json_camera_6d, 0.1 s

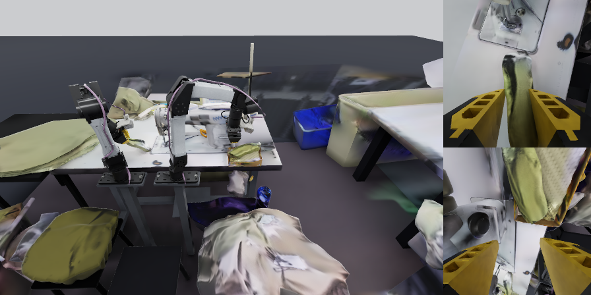R 51 -58 1015, -8 63 77, 13 77 -62, 62. L -507 -45 1081, 49 56 67, 30 61 -73, 35. Camera 712, 0 -79 -61
{"right": {"position": [0.051, -0.058, 1.015], "rotation": [0.988, -0.054, 0.142, 0.131, 0.774, -0.619], "gripper": 0.062}, "left": {"position": [-0.507, -0.045, 1.081], "rotation": [0.820, -0.559, -0.124, 0.305, 0.609, -0.732], "gripper": 0.035}}

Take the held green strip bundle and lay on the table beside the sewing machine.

{"right": {"position": [0.066, -0.056, 1.021], "rotation": [0.984, -0.006, 0.181, 0.111, 0.808, -0.579], "gripper": 0.061}, "left": {"position": [-0.530, -0.071, 1.109], "rotation": [0.763, -0.623, -0.171, 0.382, 0.649, -0.658], "gripper": 0.024}}
